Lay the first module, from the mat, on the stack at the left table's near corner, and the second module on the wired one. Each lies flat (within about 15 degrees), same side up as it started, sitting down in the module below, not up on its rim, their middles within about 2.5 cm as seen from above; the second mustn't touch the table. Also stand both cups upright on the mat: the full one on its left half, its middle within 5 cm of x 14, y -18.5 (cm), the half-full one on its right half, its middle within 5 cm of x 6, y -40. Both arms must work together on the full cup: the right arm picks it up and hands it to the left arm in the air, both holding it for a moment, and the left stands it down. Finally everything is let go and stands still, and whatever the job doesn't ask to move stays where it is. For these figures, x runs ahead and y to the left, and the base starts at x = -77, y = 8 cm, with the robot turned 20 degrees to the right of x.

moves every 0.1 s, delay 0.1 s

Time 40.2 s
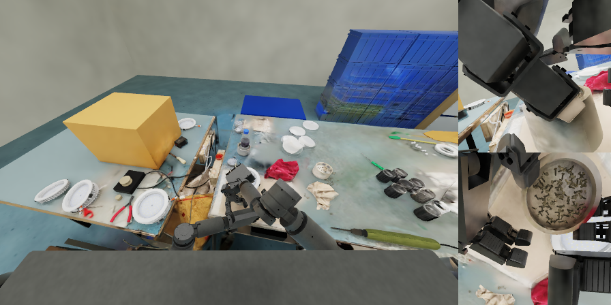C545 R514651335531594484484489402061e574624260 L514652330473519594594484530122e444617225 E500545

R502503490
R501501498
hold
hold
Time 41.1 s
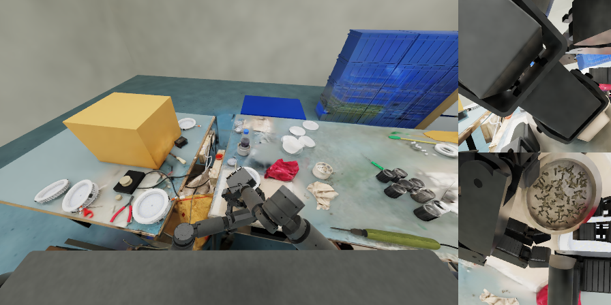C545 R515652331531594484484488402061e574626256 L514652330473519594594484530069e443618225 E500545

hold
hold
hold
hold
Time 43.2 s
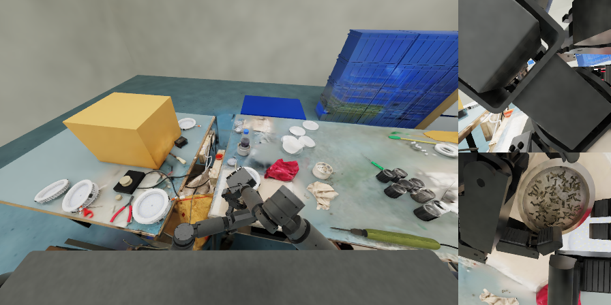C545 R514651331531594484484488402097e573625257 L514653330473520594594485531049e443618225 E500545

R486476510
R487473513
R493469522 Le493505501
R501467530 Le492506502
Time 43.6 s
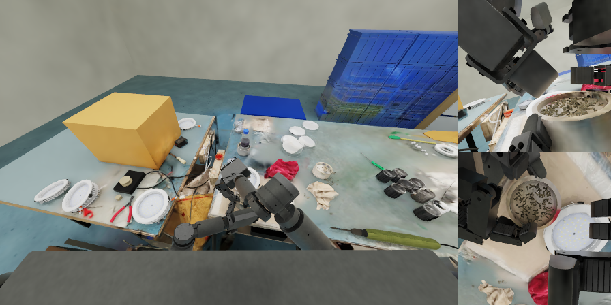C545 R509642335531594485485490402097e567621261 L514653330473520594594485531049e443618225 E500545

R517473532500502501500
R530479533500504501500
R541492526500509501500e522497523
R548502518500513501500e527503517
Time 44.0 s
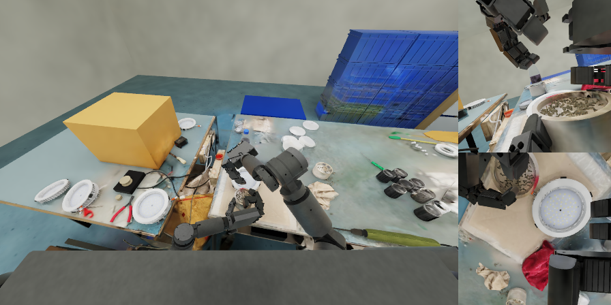C545 R518630350529594483480489403098e567615271 L514653329473520594594485530049e442619225 E500545

R552507517500514499500
R551508516500514499500
R551507515500514499500
R551507515500514500500 Le494504501
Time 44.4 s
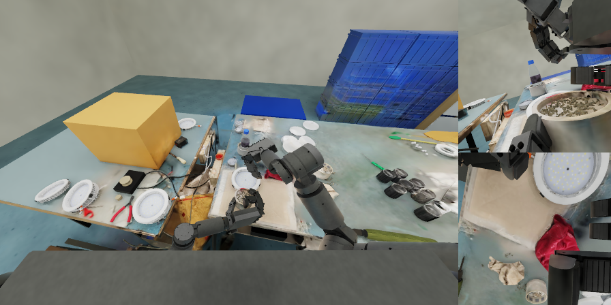C545 R540633357525594477460489409098e576617275 L514653330473520594594485531049e441619226 E500545

R551507515500514500500 Le494504501
R551507516500514500500e521500508
R551507516500514500500e521499510
R552507516500514499500
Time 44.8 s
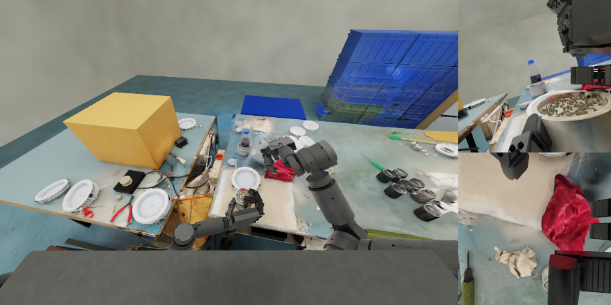C545 R562635364519594473441489420098e584617277 L514653329473520594594485530049e440620226 E500545

R551507515500514499500
R551507515500514500500
R551507516500514500500 L489502499500499500500
R551506516500514500500 L478504498500498500500
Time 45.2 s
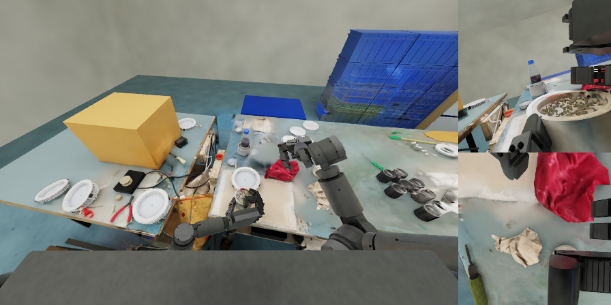C545 R584639371513594469426488434098e590616281 L513652330472520594594484531049e439620225 E500545

R551506516500514500500 L467506498500497500500
R550507516500514499500 L460508497500497500500
R551507515500514499500 L469514497
R551506516500514500500e519481518 L480518498500498501500
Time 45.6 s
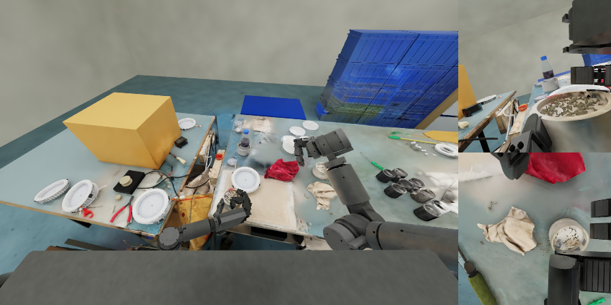C545 R606642378506594467413488452098e596611286 L499655329468519593593484535049e433623221 E500545

R552506516500514500500e519477521 L490516499
R552505515500514499500 L498513499
R542504513500512499500 L500511500
R534503511500509500500 L500509500
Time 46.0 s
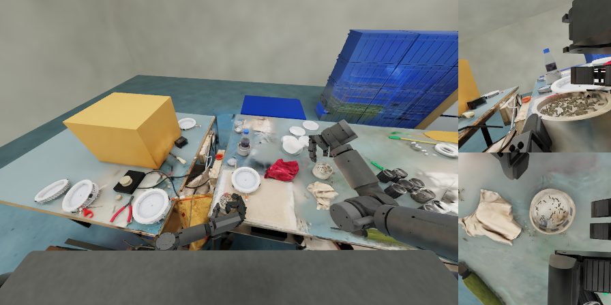C545 R628645385499594466405489472098e602602294 L496662328468519593592485535049e431624220 E500545

R518501505500504500500 L500505500
R505499501
hold
hold
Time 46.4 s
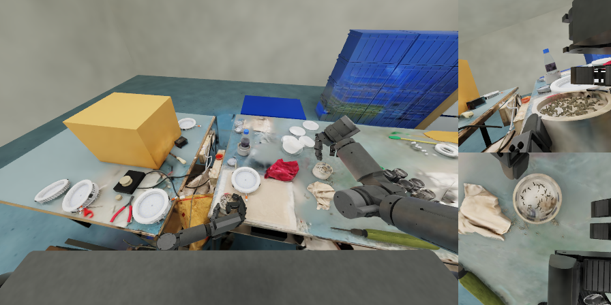C545 R635646387497594466403489478098e604596298 L496663328468518593592485535049e431624221 E500545

R500500500500500500508 L499501500499500500540
R499500500500500500508 L500500500499500500540
L500500500500500500534
L500501500500500500523
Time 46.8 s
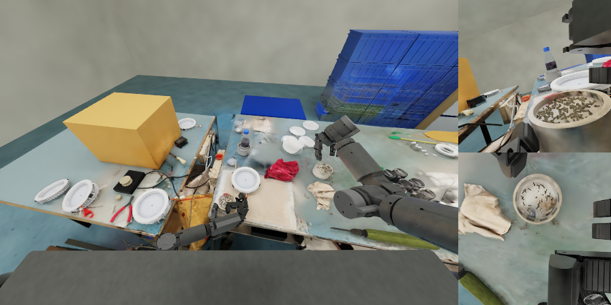C545 R635646387497594466403489478104e604596298 L496663328467520592592485536087e431624221 E500545

L500500500500500500509
hold
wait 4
L500486500
L500472500500501499500
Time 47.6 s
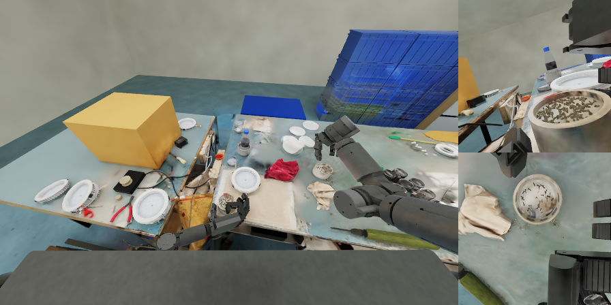C545 R635646387497594466403489478104e604596297 L495662328467520592592485536102e431624221 E500545

R498508491 L497464500
R497517482 L494461500
R497527481 L476471498
R497532484 L458481497
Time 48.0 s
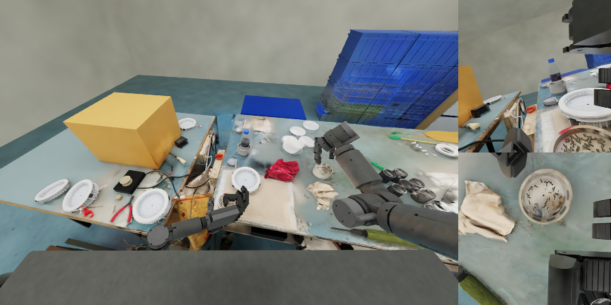C545 R634651382497594466403489478104e604602294 L492647329468520593592483535103e429624219 E500545

R498526491 L451489495
R500520497 L448492494
R501515500 L456495495
R500512500 L464495497
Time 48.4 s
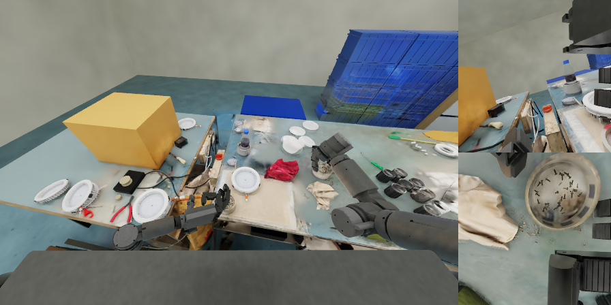C545 R634661379496594466403488478104e603606290 L472642327468519593592484535103e419628217 E500545

R500507500 L481498498
L497499499
hold
hold
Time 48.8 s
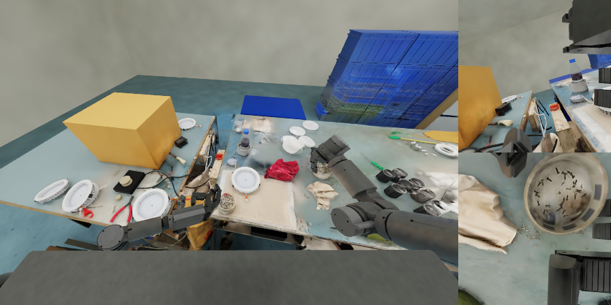C545 R634663379497594466403489478104e603606291 L464641326468519593592484535103e414629217 E500545

hold
R500500500500501500460
R501500500500501500460
R501500500500500500491
R501500500500501500481
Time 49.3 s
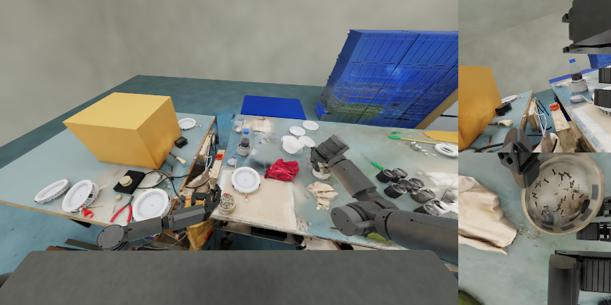C545 R634663379497594466403489478063e603606291 L464641326468519593592484535103e414629217 E500545

hold
hold
hold
hold
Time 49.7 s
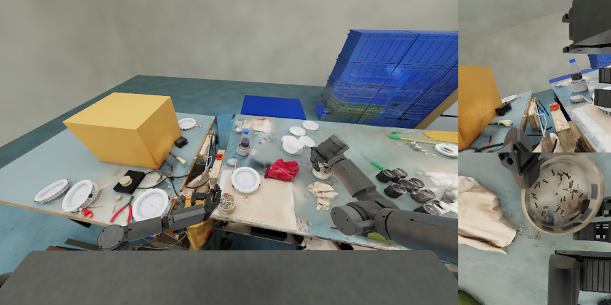C545 R634663379496594466403489479061e603606291 L464641326468519593592484535103e414629217 E500545

R500500500500500500507
hold
R500487500
R499473500
R488472492500496500500
R477475484500492500500
R466489476500488501500
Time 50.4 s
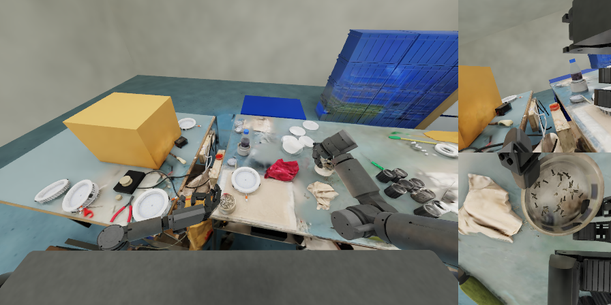C545 R631652377499594466404490475061e603609288 L464641326468519593592484535103e414629217 E500545

R459500471500485501500
R456503469500485501500
R457504469500486501500
R457503470500485501500
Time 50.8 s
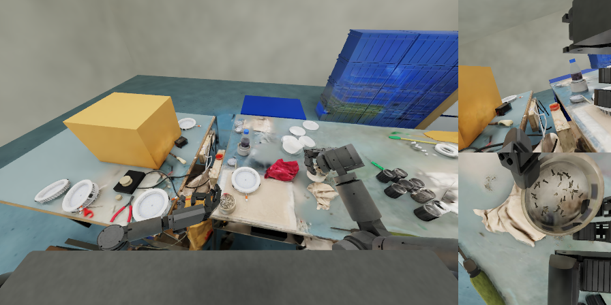C545 R614651365506594466412489455061e601621274 L464641326468519593592484535103e414629217 E500545

R457503469500485500500e504517472
R457502469500485500500e505514475
R458503469500485500500
R458503470500485500500
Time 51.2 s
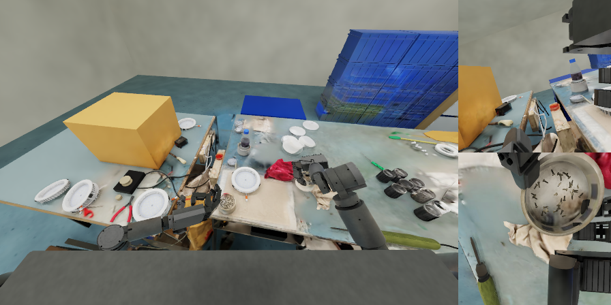C545 R594651352513594468425489435061e601628262 L464641326468519593592484535103e414629217 E500545

R458502469500485500500
R458502470500485500500
R458502470500485500500
R458502469500485500500e502505485
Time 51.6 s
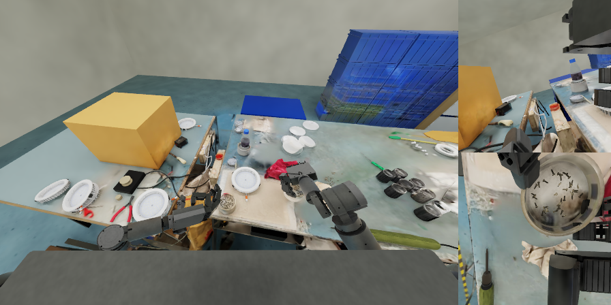C545 R576652338520594472441489420061e600631253 L464641326468519593592484535103e414629217 E500545

R458502469500485500500e501504486
R467509476500487500500
R474517481500490500500
R487518489499495500500
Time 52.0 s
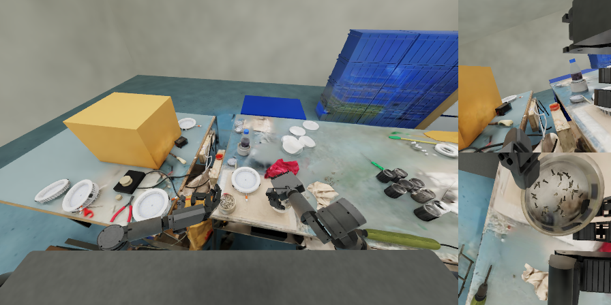C545 R559655327525594477459489409061e601633246 L464641326468519593592484535103e414629217 E500545

R497517497e496502483
R500514500e494502483
R500512500
R500506500
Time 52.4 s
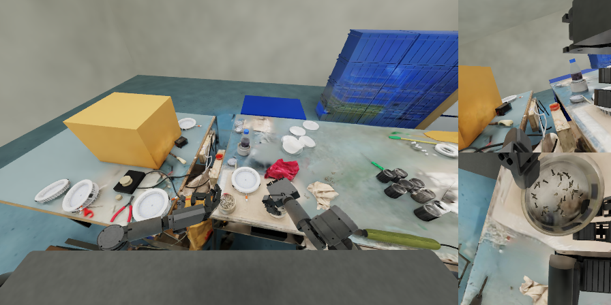C545 R557662325525594477462488408061e600634240 L464641326468519593592484535103e414629217 E500545

hold
hold
hold
R500500500501500500540
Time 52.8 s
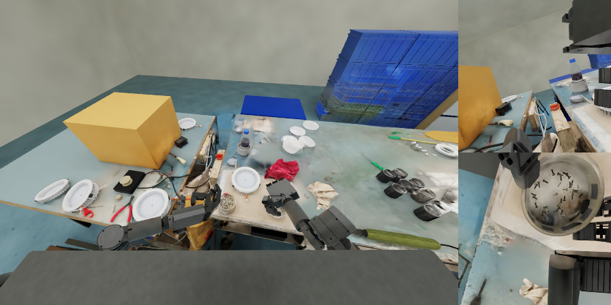C545 R557663325525594477462488408061e600634240 L464641326468519593592484535103e414629217 E500545

R500500500501500500540
R500500500500500500533
R500500500500500500518
R500500500500500500507
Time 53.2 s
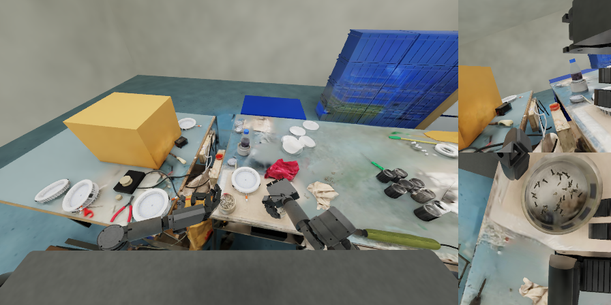C545 R557663325526594478462489408098e600634240 L464641326468519593592484535103e414629217 E500545

hold
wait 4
R500487500
R500473500
R501466501
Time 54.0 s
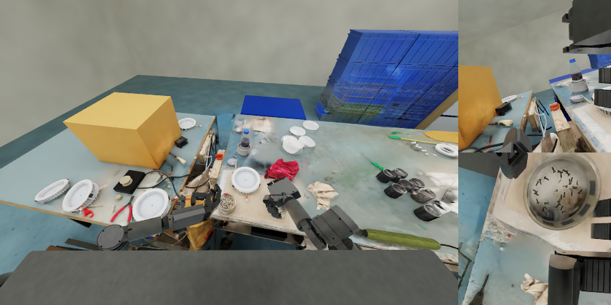C545 R558659325526594478462489408101e599634241 L464641326468519593592484535103e414629217 E500545

R503462502e480498509
R518471510501507500500e482498509
R531479518501514501500
R540485522500516500500
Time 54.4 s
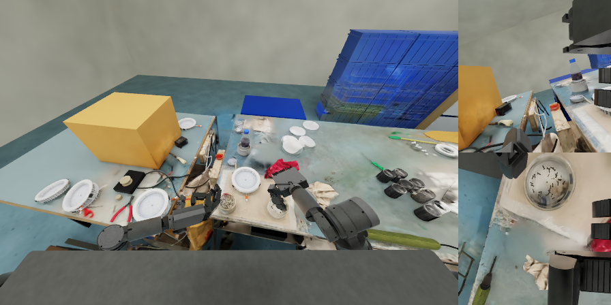C545 R563645328524594477456489411101e593633246 L464641326468519593592484535103e414629217 E500545

R543489525500516500500
R537492521500513500500
R529494516500510500500e508495518
R515497508500505500500e508497511
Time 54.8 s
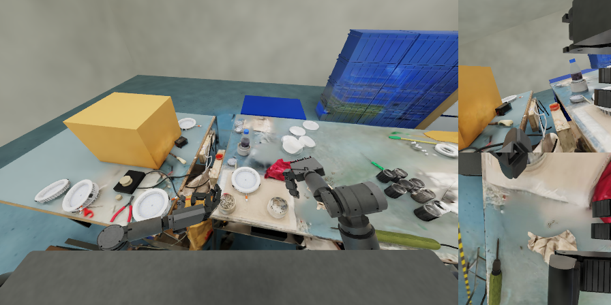C545 R579640338519594472438490422102e592631253 L464641326468519593592484535103e414629217 E500545

R504499502
hold
hold
hold
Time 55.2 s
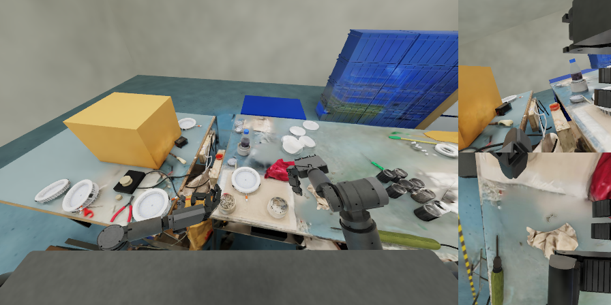C545 R583640339518594472435490425102e594630256 L464641326468519593592484535103e414629217 E500545

hold
hold
hold
hold
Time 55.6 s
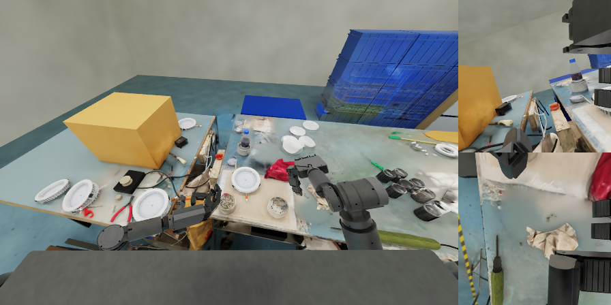C545 R583640339518594472435490425102e594630256 L464641326468519593592484535103e414629217 E500545

hold
hold
hold
hold
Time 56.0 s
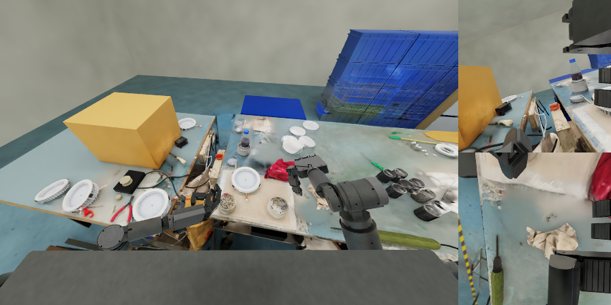C545 R583640339518594472435490425102e594630256 L464641326468519593592484535103e414629217 E500545

hold
hold
hold
hold
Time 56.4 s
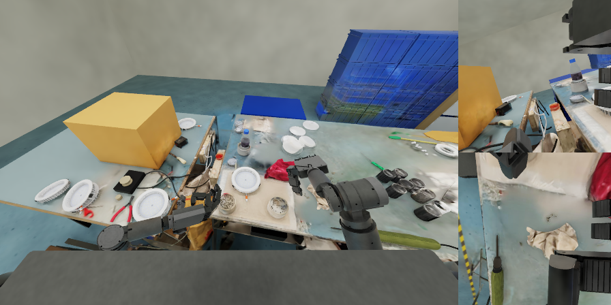C545 R583640339518594472435490425102e594630256 L464641326468519593592484535103e414629217 E500545

done
